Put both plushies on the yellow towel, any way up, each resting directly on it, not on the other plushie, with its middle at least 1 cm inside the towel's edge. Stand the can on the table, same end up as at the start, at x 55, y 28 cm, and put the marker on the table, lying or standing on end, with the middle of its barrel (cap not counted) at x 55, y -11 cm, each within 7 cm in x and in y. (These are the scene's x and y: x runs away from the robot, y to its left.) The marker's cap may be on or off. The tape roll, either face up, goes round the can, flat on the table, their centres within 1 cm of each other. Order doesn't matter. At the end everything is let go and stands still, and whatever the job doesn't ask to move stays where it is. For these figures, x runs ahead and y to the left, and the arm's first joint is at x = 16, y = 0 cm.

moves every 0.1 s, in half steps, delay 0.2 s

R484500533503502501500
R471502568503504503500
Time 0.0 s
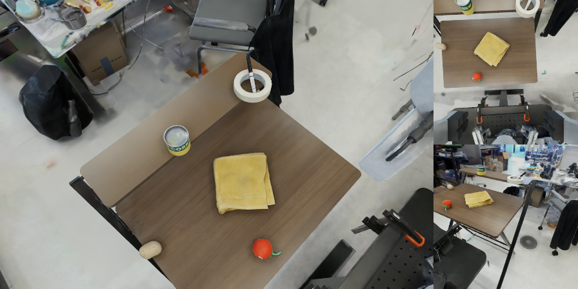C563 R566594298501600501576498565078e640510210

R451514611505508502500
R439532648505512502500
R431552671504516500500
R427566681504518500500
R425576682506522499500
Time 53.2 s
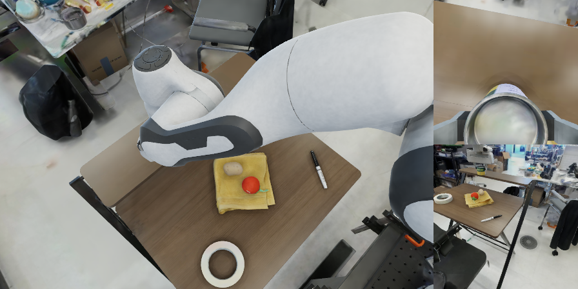C563 R472661338500600499558500581063e559552280

R506440493500498500505
R521422454500494500500
R540412412500492500500
R565428360498486496500
R585448327498482496500
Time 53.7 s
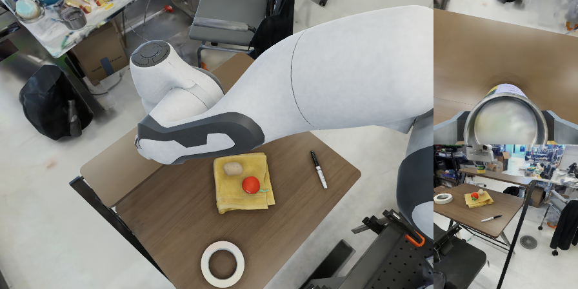C563 R471655336499600500556501583063e560548277

R599476309501478497500
R608494305503476497500
R611512311503476497500
R610522318503474497500
R605538327505474498500
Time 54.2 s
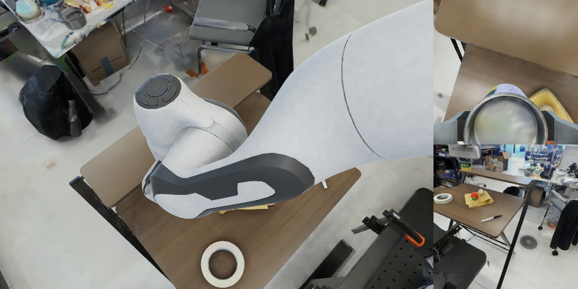C563 R481653304500600497545502589063e566532267

R599548334506476499500
R590570348506478499500
R582586359504482500500
R563592395504486498500
R545598430504490498500
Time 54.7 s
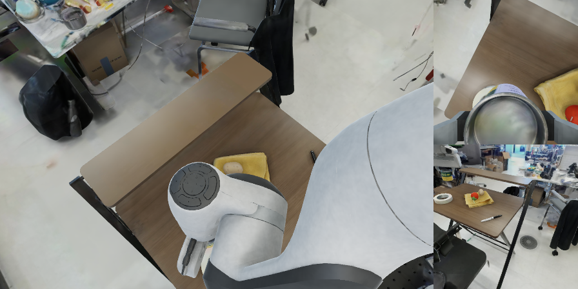C563 R495665273501600498529502596063e566527258

R527590468504494498500
R514580492
R507562501
R500548504
R496528502
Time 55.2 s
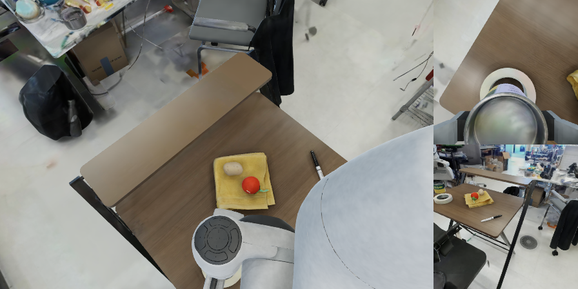C563 R502680264502600498524502597063e560533256

R495514498
R496504495
R498500495
R500500496
R503500497
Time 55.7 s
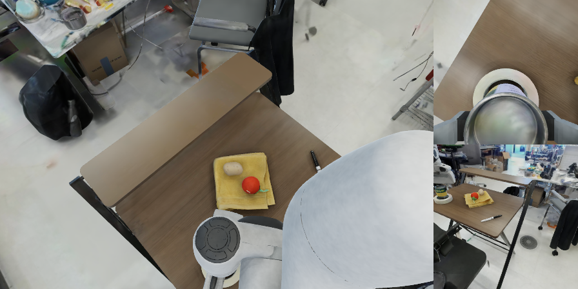C563 R501683265502600498524502597063e557536257

R503500497
hold
hold
hold
hold
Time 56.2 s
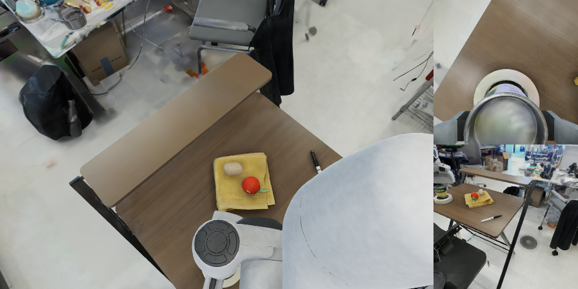C563 R501683264502600499524501597063e557536257

R504500498
R504500498
R500512500
R495524502
R495534502
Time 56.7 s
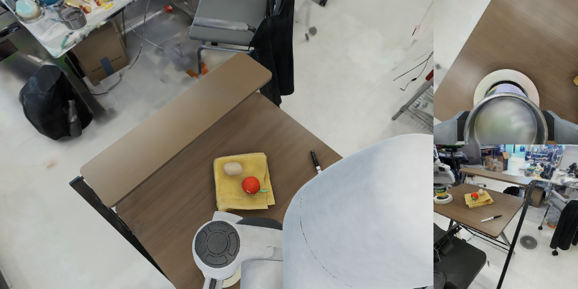C563 R501684264502600499525500597063e556537257

R495540502
R493540503
R492534501
R490530502
R490526502
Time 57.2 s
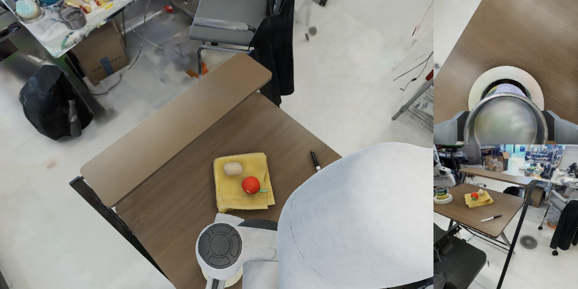C563 R502689264502600499525500597063e554540257

R490524502
R492522501
R490516502
R490512502
R489506505
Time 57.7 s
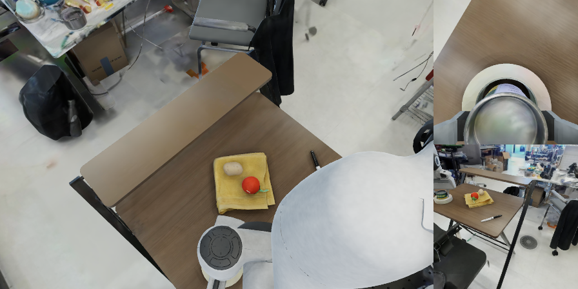C563 R503693264502600499525500597063e552543257

R489504505
R489504505
R490504502
R490504502
R490504502
R490504502
R490504502
R492504501
R495502502
hold
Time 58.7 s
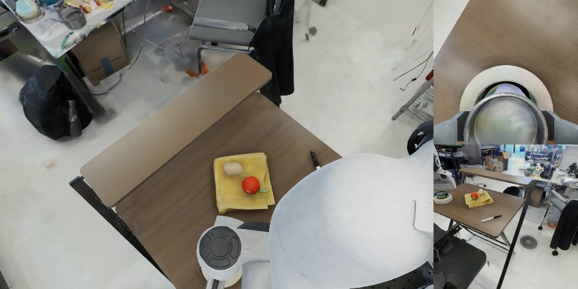C563 R501693264501600499525500597063e552544257

hold
hold
R502502499500500500516
R502502499500500500516
R502502499500500500512
hold
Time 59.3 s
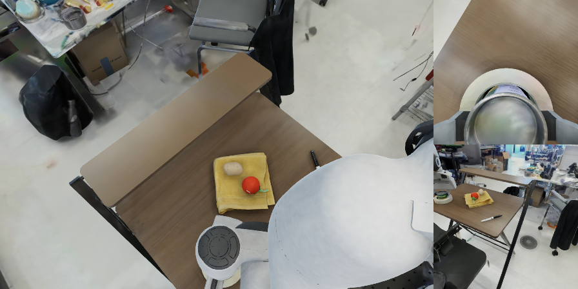C563 R501693264501600499525500597079e551544257

hold
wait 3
R498476501
R500452500
R500408500
R504368498
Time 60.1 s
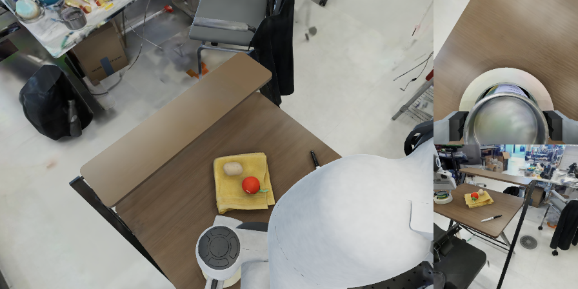C563 R501693264501600499525500597076e553542257

R523338492
R542322486
R555340482
R566364482
R561402484496502495500
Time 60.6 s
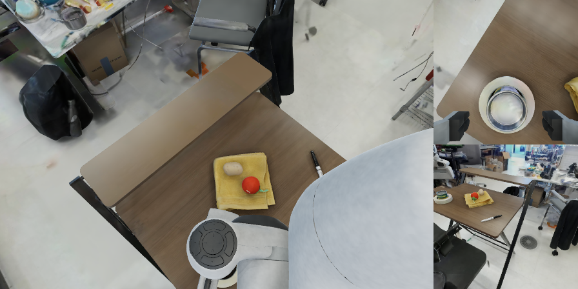C563 R498672264499600501524499597076e562530255

R553432485496502495500
R541460488496500495500
R532478493496500495500
R525486493496500495500
R524488494494500496500
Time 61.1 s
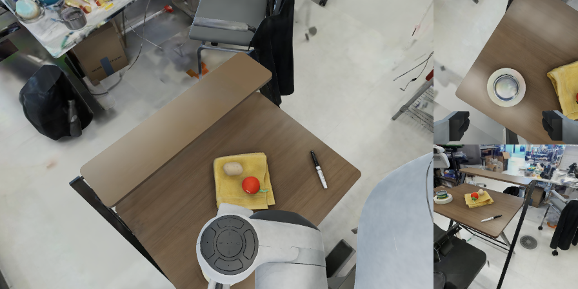C563 R503660263499600502525498597076e572520252

R522488495494500496500
R522488495494500496500
R522488495496500495500
R523488497496498495500
R522488495496498495500
